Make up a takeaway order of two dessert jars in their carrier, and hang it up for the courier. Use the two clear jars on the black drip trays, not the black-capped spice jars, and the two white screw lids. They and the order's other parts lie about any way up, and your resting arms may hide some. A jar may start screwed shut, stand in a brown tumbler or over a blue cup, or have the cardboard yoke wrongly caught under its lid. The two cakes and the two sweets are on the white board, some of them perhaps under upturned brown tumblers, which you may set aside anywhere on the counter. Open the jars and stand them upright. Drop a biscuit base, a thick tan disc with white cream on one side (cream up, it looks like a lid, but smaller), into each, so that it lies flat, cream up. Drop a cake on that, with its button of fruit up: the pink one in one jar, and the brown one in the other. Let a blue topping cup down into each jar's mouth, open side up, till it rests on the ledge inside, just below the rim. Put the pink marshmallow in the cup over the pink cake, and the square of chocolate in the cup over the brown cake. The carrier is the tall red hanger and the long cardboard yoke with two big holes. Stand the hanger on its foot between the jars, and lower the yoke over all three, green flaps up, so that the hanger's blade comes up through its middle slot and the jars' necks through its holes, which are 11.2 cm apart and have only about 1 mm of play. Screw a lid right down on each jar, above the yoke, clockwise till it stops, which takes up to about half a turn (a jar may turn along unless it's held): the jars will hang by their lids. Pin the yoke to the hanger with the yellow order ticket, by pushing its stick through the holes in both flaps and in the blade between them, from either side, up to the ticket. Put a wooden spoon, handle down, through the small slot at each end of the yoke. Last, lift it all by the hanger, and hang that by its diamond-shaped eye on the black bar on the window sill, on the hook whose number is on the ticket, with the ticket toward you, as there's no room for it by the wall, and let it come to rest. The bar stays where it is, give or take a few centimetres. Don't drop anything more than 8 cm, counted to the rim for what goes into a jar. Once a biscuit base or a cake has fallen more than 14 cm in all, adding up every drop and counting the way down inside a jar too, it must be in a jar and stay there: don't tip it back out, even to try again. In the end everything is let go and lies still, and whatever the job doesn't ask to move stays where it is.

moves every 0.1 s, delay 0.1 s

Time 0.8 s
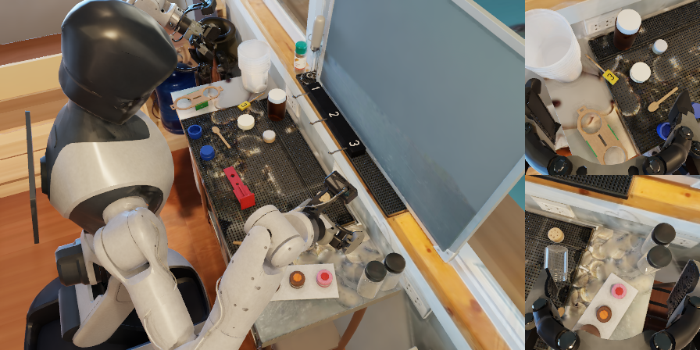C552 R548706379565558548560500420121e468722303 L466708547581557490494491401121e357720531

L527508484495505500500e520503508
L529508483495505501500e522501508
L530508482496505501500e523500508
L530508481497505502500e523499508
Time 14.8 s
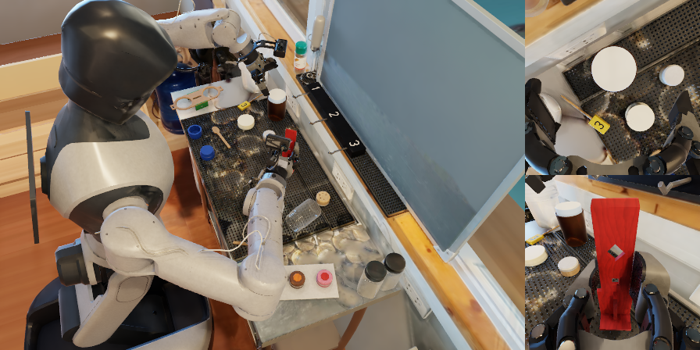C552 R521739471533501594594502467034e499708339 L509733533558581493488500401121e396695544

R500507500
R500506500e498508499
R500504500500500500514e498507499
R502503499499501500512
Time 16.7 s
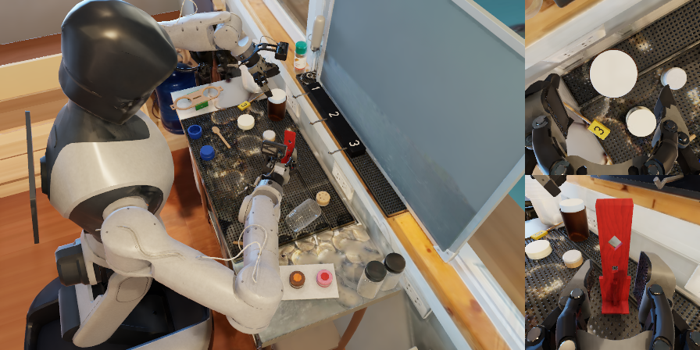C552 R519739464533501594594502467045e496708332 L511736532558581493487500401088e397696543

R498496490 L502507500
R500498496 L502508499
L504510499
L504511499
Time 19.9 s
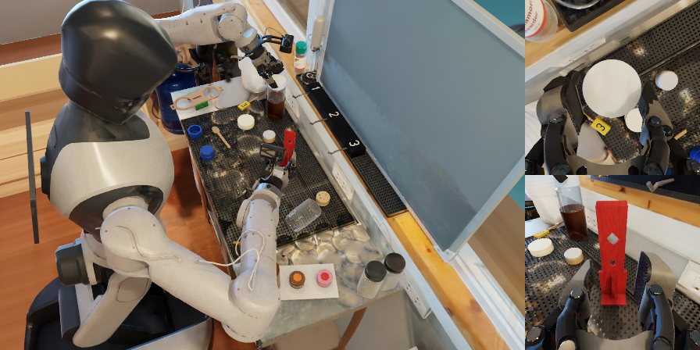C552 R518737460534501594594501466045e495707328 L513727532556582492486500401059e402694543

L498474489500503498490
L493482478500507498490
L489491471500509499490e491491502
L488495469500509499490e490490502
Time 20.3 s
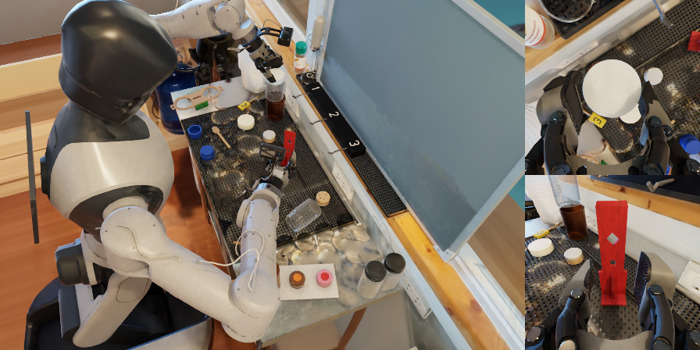C552 R518737460534501594594501466045e495707328 L511718526556582488480500402059e402691543

L486498469501510499490
L487498468501510499490
L487498468500510499490
L487497467500510499490
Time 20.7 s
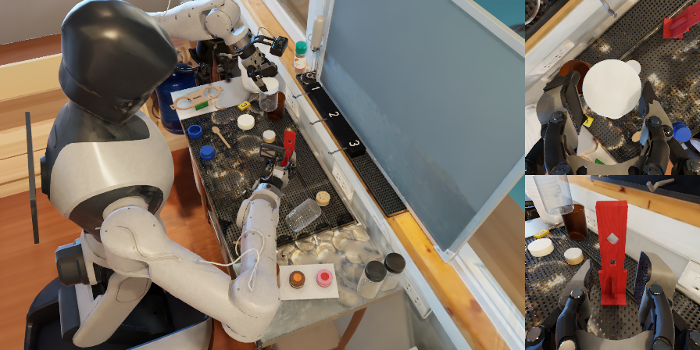C552 R518737460534501594594501466045e495707328 L506718513554582481467500406059e399689543

L487498468500510499490
L486499467500510500490
L486499468500510500490
L487498468500510499490e498493500
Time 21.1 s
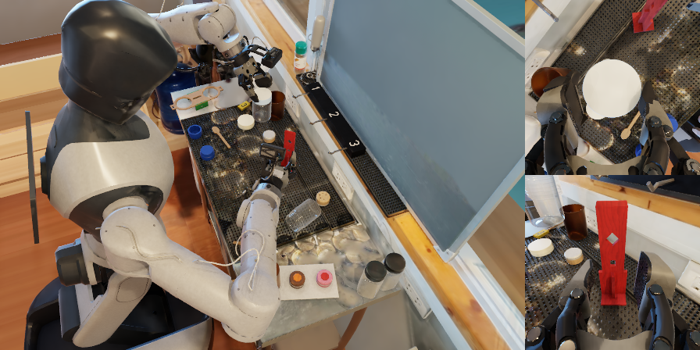C552 R518737460534501594594501466045e495707328 L500718500551582474454500411059e398689543

L487498467500510499490e498492500
L486498468500510499490
L487498467500510499490
L487498467500510499490
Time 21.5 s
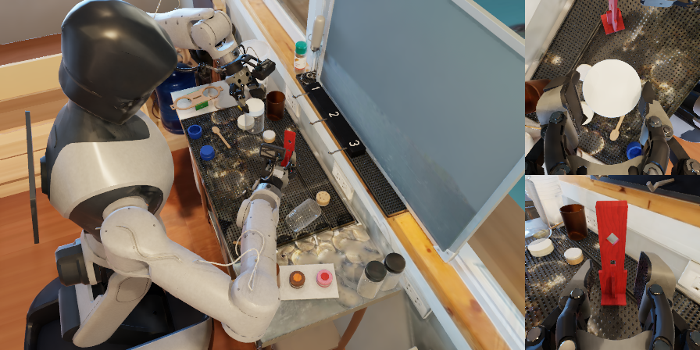C552 R518737460534501594594501466045e495707328 L494718487547582467442500419059e398687543

L487499466500510499490
L487501467500510499490
L487507468499510499490
L487512469499510499490
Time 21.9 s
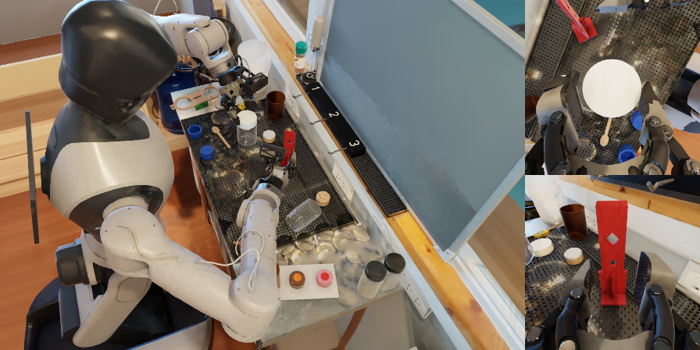C552 R518737460534501594594501466045e495707328 L488719474542582460431500427059e400687543

L488520473500508500490e505500499
L490524476500507500490e505501499
L492525482500506500490
L494523485500505500490
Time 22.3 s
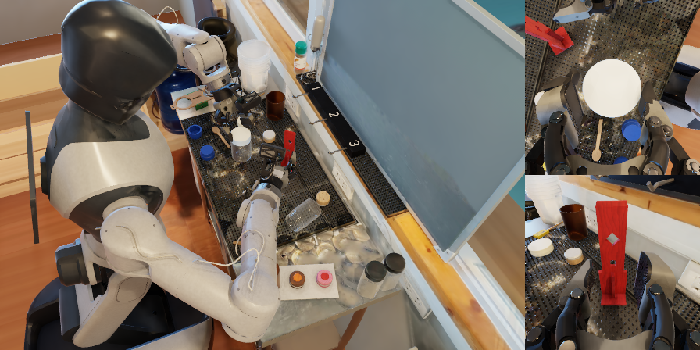C552 R518737460534501594594501466045e495707328 L484727464538581456424500435059e402688543

L495519488500503500490
L497510492
L498509494500502500490
L499509494
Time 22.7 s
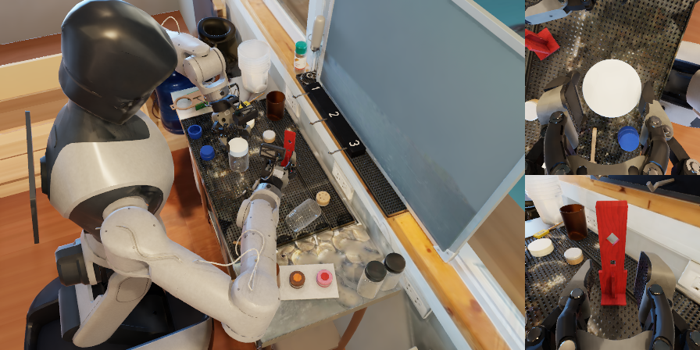C552 R518737460534501594594501466045e495707328 L482733461536582455421501438059e403690543

L497509493499502500490
L498507494
L499506496
L499505496500501500490
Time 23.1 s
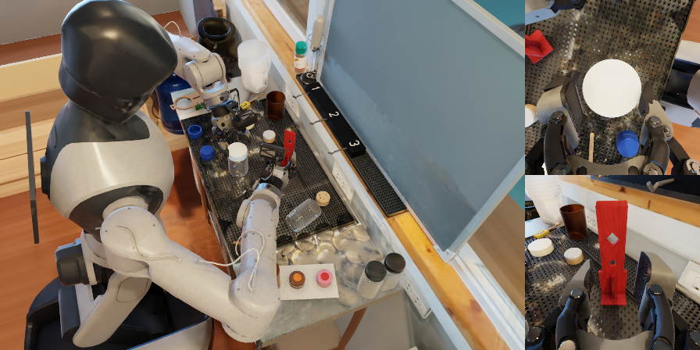C552 R518737460534501594594501466045e495707328 L481737459535581454420500440059e403691542

L499505496
L499504496
L499504496500501500490
L500503496
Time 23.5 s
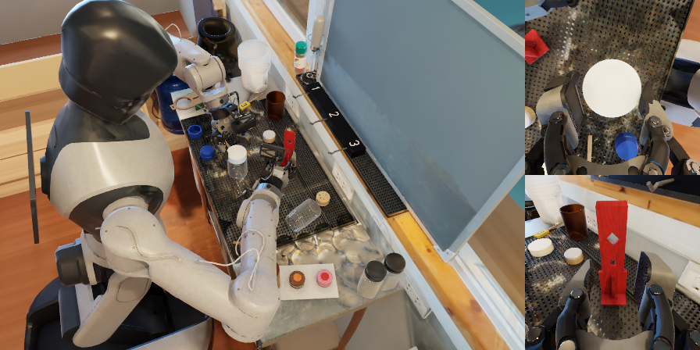C552 R518737460534501594594501466045e495707328 L481739458534582454420500440059e404692542

L500502497
hold
hold
hold
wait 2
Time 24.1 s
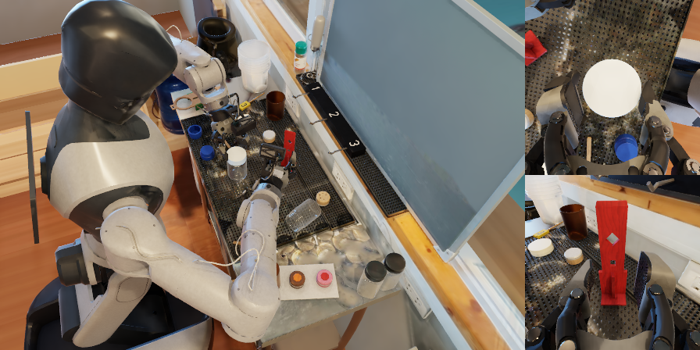C552 R518737460534501594594501466045e495707328 L481739457534582454420500441059e404692542

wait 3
L500505500499501499490
L499509500
L498511501
L499508501
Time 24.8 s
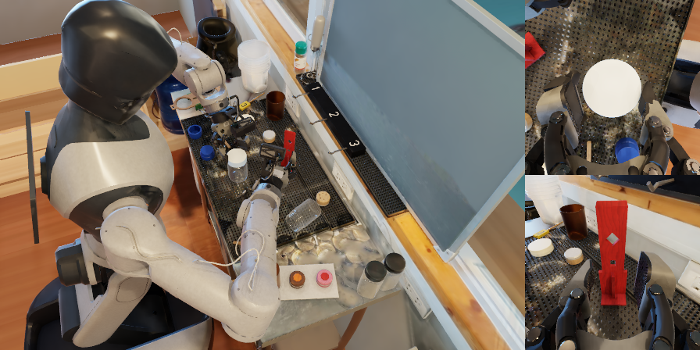C552 R518737460534501594594501466045e495707328 L481741457535581453419501441059e403693542

L499506501
L499505501
L500505501
L500505501
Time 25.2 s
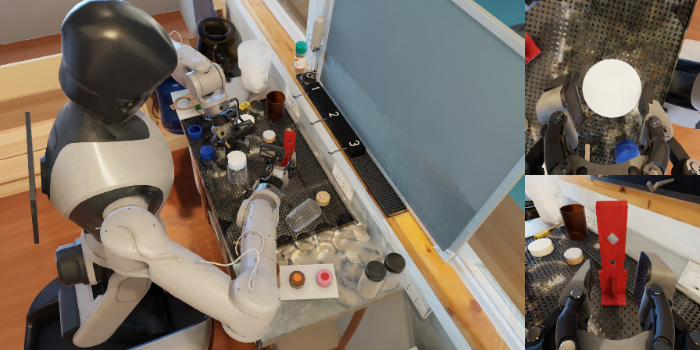C552 R518737460534501594594501466045e495707328 L481744457535581453419500441059e403694542

L500505501
L500504501
L500502501499500500514
L499502501499500501512
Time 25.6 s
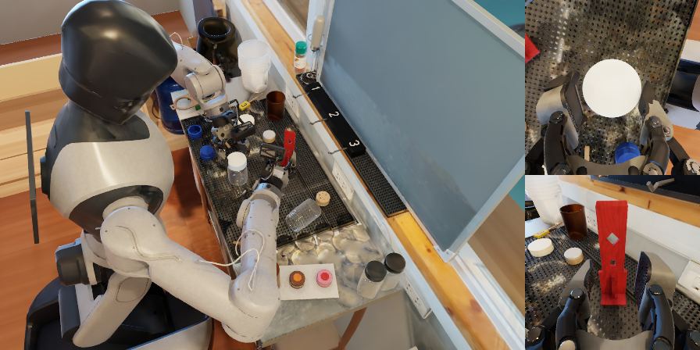C552 R518737460534501594594501466045e495707328 L481745457535581452419501442059e403694542

L499502502500500501510
hold
hold
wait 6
R494500500494501504500 L497486505
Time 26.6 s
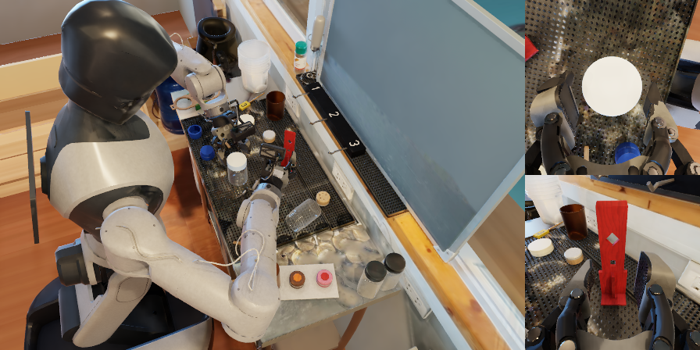C552 R518737460534501594594501466045e495706328 L480746457534581452419500442069e402694543

R488499500488502507500 L493473510
R490493501493501504500 L497477508
R491492501493502504508 L498491503494499494500
R489498499487504508508 L495498500488498490500
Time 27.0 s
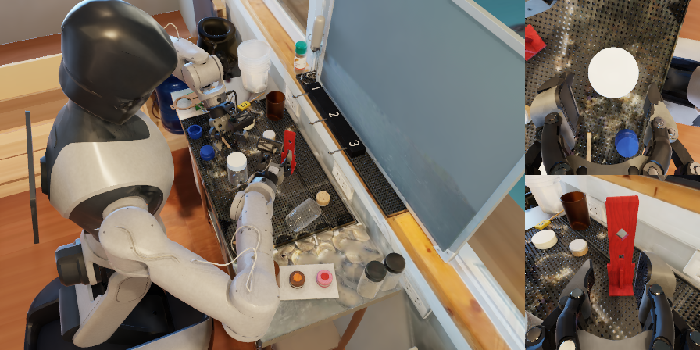C552 R515738460536516592593504463046e495703327 L479739460536579450419500441069e397692543

R483492501486503509509 L494505501486497489500
R482491502486502508505 L494510499486497489500
R482491503486502508506 L494513499485497490505
R482492503486503508505 L493513498485498490505
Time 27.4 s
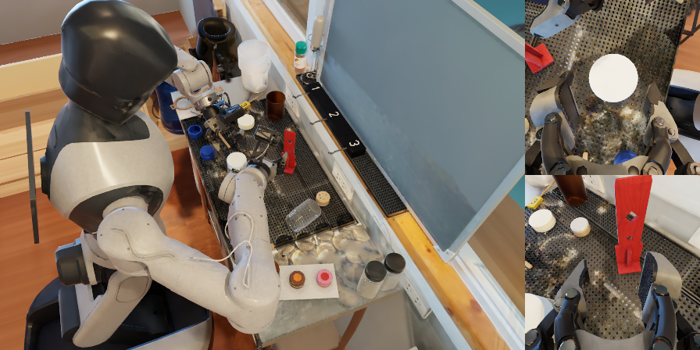C552 R509738459537541583590508456056e496696330 L478739460550560438421502438070e382694544

R482492503486502508507 L494514499486496490505
R482492503486502508505e507483523 L494515498487495490500
R484492503486503508506e506482525 L493515498488492491500
R483493504486503509500 L493516498488490491500
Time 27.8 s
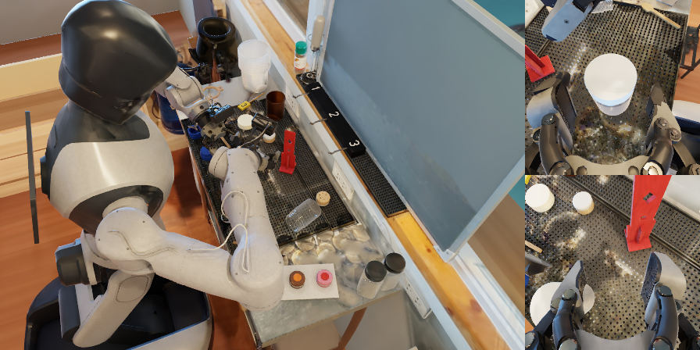C552 R503737459534563570586510450064e499689338 L478743460564537432426503432075e374695543

R484493504486503508507 L493516496490488492500
R485492504486503508505 L493517496492486494500
R484493503486503508507 L492513494494486495500
R485493503486503508505 L492513494495485496500
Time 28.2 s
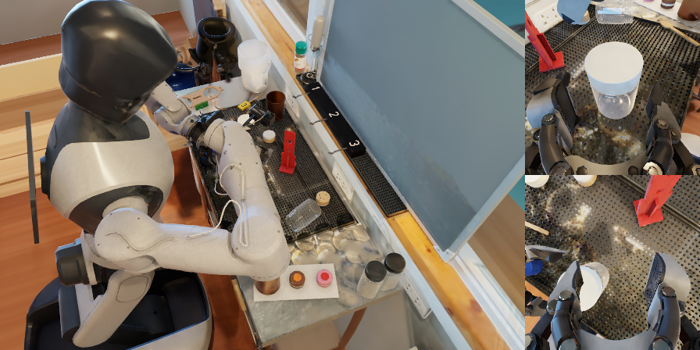C552 R496736459527581552581510443071e500680349 L477749461580520444442503418075e373699542

R484494503486503508500e492466531 L493512494495484496500
R485494503486503508500e488465532 L493512493495484496500
R486495501485503507500 L493512493496484496500
R486495501485504508500 L494512493496484496500
